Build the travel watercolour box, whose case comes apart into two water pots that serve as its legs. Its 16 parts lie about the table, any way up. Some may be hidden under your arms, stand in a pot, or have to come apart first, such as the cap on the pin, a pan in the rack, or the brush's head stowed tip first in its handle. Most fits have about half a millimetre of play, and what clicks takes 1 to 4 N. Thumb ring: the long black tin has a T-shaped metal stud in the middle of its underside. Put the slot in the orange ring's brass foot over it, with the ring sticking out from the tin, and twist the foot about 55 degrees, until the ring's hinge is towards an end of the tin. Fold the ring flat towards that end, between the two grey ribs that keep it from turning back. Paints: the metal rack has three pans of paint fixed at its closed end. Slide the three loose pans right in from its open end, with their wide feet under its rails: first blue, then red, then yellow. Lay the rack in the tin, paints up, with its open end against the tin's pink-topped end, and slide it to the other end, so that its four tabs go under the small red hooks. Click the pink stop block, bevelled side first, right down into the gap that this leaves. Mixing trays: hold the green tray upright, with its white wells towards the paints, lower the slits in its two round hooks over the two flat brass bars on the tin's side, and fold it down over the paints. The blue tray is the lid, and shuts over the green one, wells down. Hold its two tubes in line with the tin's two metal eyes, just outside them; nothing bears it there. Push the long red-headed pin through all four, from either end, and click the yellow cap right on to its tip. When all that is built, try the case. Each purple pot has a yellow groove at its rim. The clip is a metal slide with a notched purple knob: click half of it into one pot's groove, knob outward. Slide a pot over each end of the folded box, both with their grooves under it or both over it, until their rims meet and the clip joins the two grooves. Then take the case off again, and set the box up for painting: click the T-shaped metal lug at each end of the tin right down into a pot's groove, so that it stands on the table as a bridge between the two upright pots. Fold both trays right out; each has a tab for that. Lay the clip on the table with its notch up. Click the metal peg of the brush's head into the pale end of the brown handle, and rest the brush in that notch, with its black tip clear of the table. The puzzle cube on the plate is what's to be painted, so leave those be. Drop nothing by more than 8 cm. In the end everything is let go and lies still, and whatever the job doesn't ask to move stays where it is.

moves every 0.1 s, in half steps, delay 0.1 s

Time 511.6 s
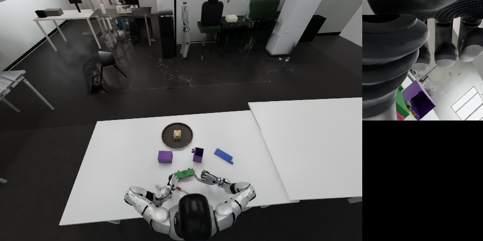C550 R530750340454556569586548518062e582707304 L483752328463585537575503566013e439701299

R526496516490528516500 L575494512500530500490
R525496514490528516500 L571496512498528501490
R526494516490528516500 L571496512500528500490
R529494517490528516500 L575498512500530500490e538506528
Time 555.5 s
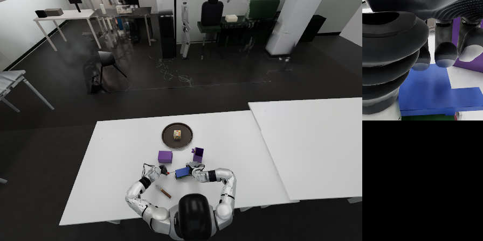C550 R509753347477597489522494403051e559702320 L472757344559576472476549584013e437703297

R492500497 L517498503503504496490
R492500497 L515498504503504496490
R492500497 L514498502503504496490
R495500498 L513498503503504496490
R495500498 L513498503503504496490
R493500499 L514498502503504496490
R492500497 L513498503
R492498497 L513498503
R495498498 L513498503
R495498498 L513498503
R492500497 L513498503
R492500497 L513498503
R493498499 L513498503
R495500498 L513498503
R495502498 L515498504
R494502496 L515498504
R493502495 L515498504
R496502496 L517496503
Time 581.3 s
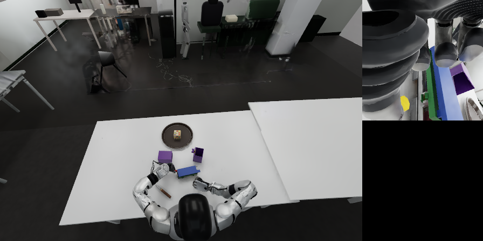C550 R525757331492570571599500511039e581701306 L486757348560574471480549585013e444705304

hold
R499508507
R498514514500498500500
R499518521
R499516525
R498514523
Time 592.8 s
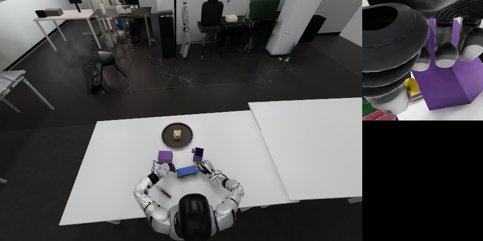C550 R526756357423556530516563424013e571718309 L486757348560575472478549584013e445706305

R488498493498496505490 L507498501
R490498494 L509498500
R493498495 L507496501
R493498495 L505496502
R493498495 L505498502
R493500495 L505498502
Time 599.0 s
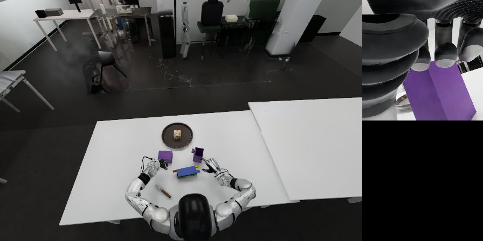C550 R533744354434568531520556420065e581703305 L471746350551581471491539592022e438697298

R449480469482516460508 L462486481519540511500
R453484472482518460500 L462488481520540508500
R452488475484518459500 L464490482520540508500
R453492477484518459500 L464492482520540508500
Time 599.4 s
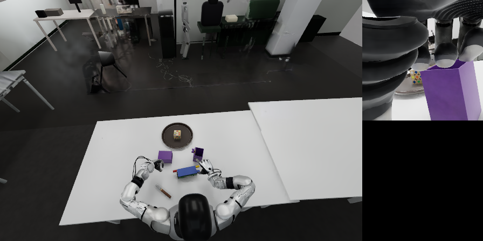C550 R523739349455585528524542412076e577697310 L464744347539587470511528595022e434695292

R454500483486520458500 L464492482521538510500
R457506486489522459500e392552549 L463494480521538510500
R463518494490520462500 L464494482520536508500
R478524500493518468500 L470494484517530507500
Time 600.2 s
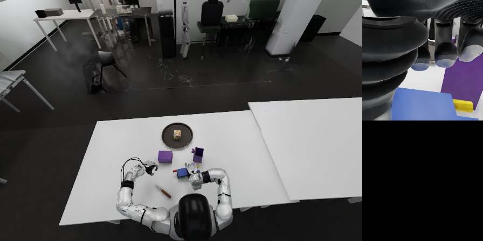C550 R509746344494598519521520404076e549704322 L452743341518595476545513588022e432694287

R494518505501502497500e480480505 L487494497509510500500
R493516504 L487494497506508499500
R496512500 L488492499506508499500
R496502504 L489492496509510500500
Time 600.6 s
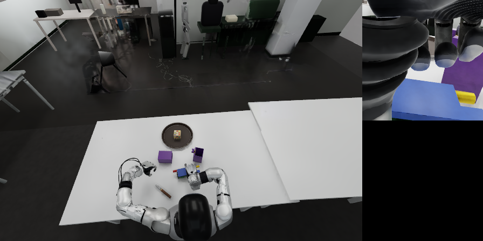C550 R509749344496598518520518404076e547702322 L449743340515597479551511585022e432694287

R496498504e487476502 L490494498509510500500
R494496505e487476502 L496494500506506499500
R496500500 L496496502
R496504497 L502494504
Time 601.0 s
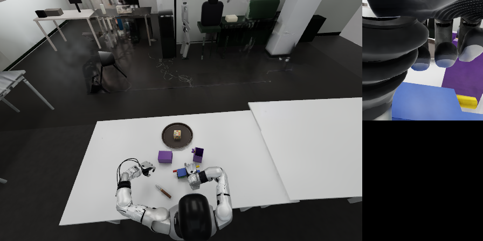C550 R509749345496598519521520404076e546699323 L448743339512597481555509583022e432694287

R496496502 L502494504
R496496502 L502494504
R496496502 L502494504
L502496504
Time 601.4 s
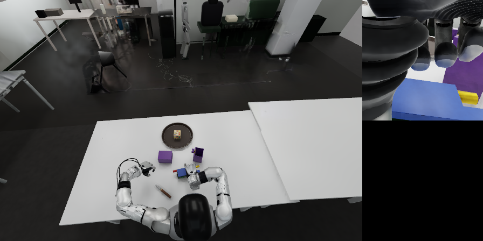C550 R508750345496598519521519404076e545700323 L448742339512598481556509583022e432694287

L502496504
hold
hold
hold
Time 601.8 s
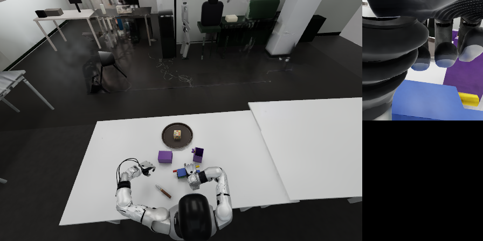C550 R508749345496598519521520404076e545699323 L448742340513598482555508583022e432694287

hold
R499510503
R498518505
R499524507
R499526507
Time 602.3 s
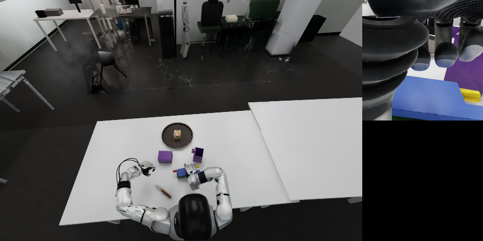C550 R508751345496598518520519404077e545700323 L448742340513598482555508583022e432694287

R498524505e488504499
R498522505e488502499
R502514504
R502508504
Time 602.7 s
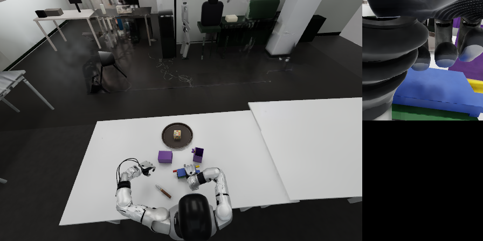C550 R508755346496598519520519404077e543701323 L448742340513597482555508583022e432694287

R501504502502500499460
R501502502502500499460
R500502500502500499460
R502502499500500500460
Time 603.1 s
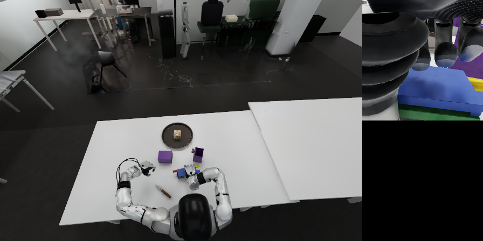C550 R508756346496598519520520404054e543701322 L448742340513597482555508583022e432694287

R502502499500500500460
R500502500500500500460
R500494500
R502486499
R502480499
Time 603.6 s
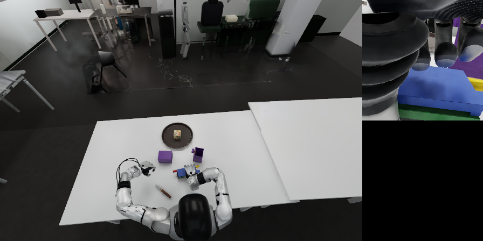C550 R508755346496598519520520404054e543701322 L448742340513597482555508583022e432694287

R498474501
R493476504
R493482504
R494486505
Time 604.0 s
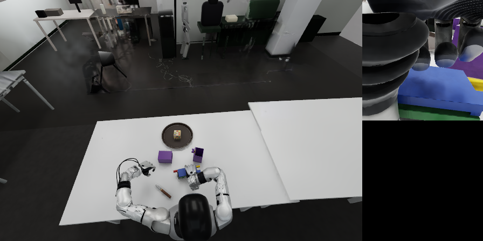C550 R509754345497598518520518404054e544700323 L448742340513597482555508583022e432694287

R494486505
R494488505
R494488505
R496490504
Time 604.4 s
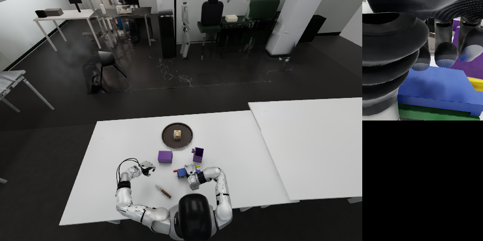C550 R508753345497598518520518404054e544700323 L448742340513597482555508583023e432694287

R496494502
hold
hold
hold
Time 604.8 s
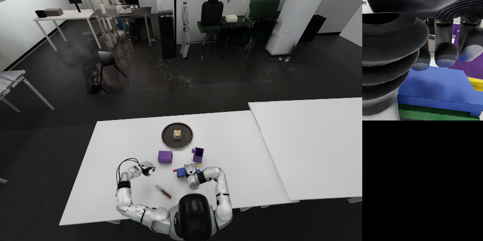C550 R508752346496598519520520404054e545699323 L448742340513597482555508583023e432694287

R520496495500492500490
R541494489500486500490
R563492487502476499490
R568496484499468498490
R545498487499474498490
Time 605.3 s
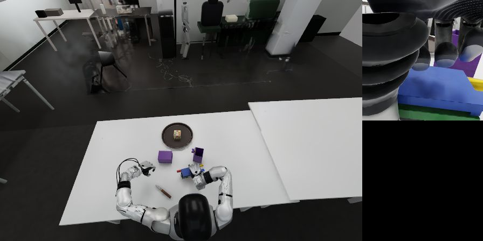C550 R517750345495598519526520406054e553695322 L448742340513597482555508583023e432694287

R543502488499470498490
R556504492497468499490
R553502498501476497490
R547512497496472497490
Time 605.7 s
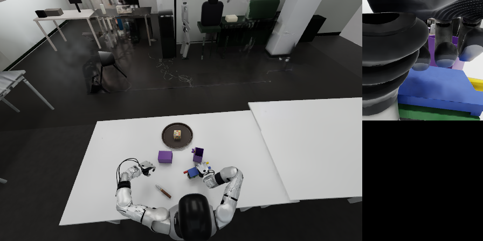C550 R528748346492598520539521410054e565688318 L448742340513597482555508583023e432694287

R558514505496470497490
R556508510500476496490e557494458
R558516509496474496490e555506457
R560514517496470496490
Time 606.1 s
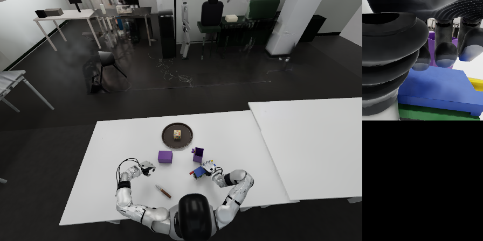C550 R537749347489598518551521416054e574684312 L448742340513597482555508583023e432694287

R547508519500474496490
R554514518497476495490
R561514528496476497490e517526489
R555512526498484496490e517530489
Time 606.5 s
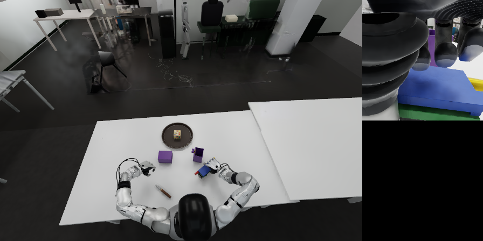C550 R545750351487598516563521425054e579686308 L448742340513597482555508583023e432694287

R548506530498484496490
R535500534502482499490
R544506534501484497490
R533504522499492498490
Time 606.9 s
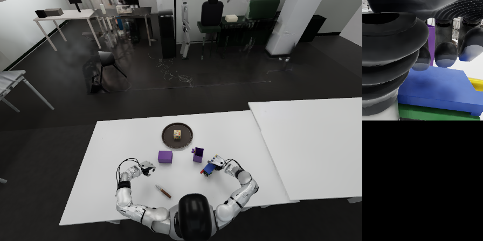C550 R553752357486598513571519432054e579691308 L448742340513597482555508583023e432694287

R529502519500494500490e496528506
R527502518500496500490e495532507
R526502521501494497490
R519496520
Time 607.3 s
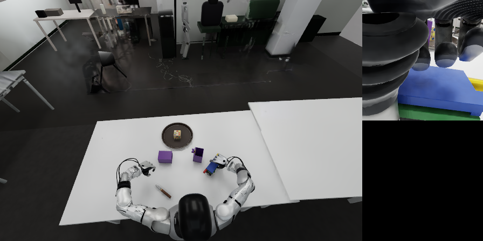C550 R557753359485598512575519436054e577696310 L448742340513597482555508583023e432694287

R519504511
R516512505
R510514502
R510514502
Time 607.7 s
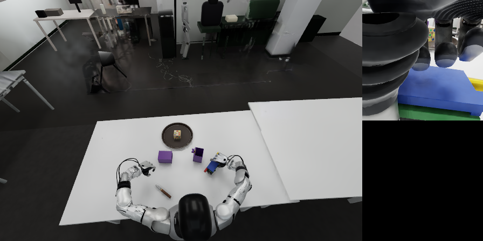C550 R558754361485598512576519438054e575699312 L448742340513597482555508583023e432694287

R510516502
R511512504
R511506504
R510504502502504499523
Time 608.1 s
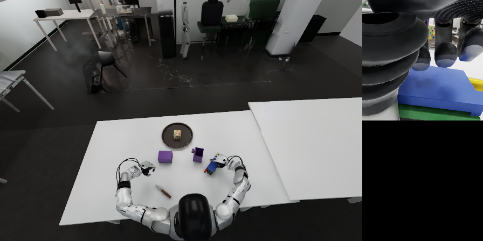C550 R558755361485598512576519438054e575700312 L448742340513597482555508583023e432694287

R509504500502504499523
R509504500499502498516
R510508497
R511506499
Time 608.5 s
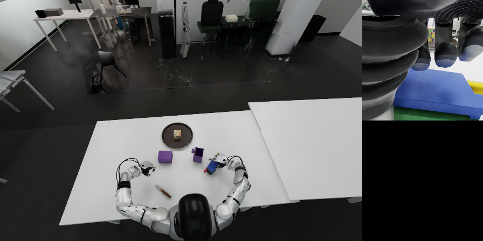C550 R558755362484598513576521438070e575700312 L448742340513597482555508583023e432694287

R509506496
R505504497
hold
hold
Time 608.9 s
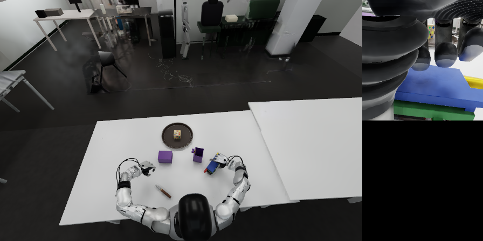C550 R559755361486598512576519438070e575701312 L448742340513597482555508583023e432694287

hold
hold
R502484499
R505466497
R492456488503494501500
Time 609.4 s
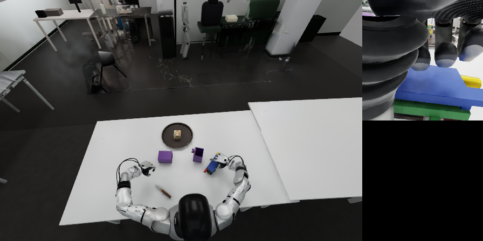C550 R560754362486598512575519437070e575699312 L448742340513597482555508583023e432694287

R479460479506488499500
R458466465512476496500
R442470455514468497500
R453484463512474496500
